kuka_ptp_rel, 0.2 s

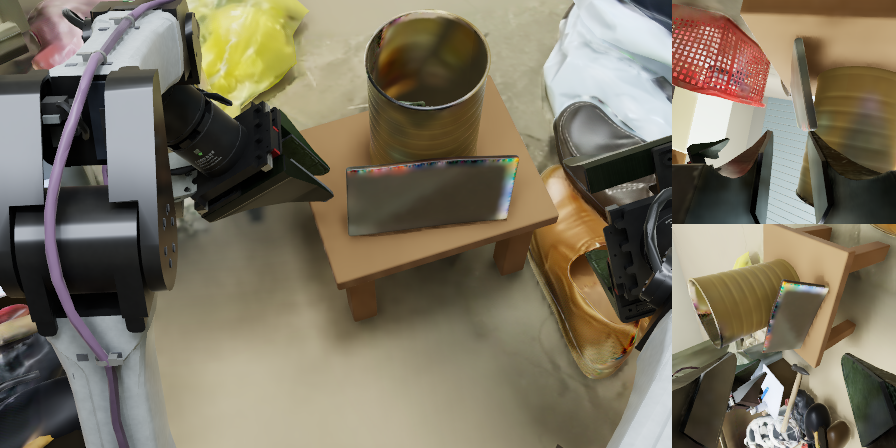R joints -42 52 35 -29 -31 46, 248 -230 350, 78 -3 -62, -61 -25 -75, 87. L joints -3 120 84 -63 36 -92, 349 3 268, -16 -58 -80, 98 -2 -18, 28. Camera -92 26 996, 47 -5 -88, -10 -99 0

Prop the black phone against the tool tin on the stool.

L: PTP_REL {A1 0.02, A2 -0.07, A3 -0.09, A4 -0.03, A5 0.02, A6 0.04}
L: GRIP(28.2)
